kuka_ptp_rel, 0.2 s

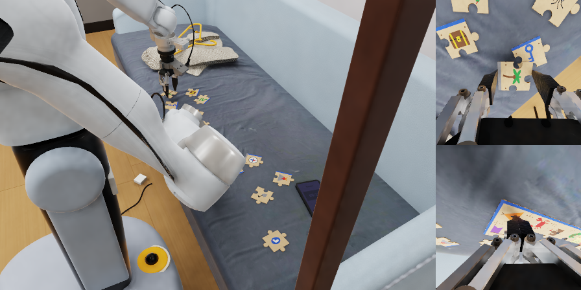R joints -21 75 -68 78 -91 17 -48, 397 84 11, 42 22 -88, -47 89 0, 0. L joints 5 -33 73 -51 -34 18 42, 403 556 43, 0 0 -100, -79 -61 0, 52. Camera 81 -682 823, 30 70 -64, 92 -40 -1

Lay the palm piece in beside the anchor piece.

L: PTP_REL {A1 0.07, A2 -0.89, A3 -1.32, A4 -0.79, A5 -2.67, A6 4.73, A7 -1.16}
L: GRIP(41.1)
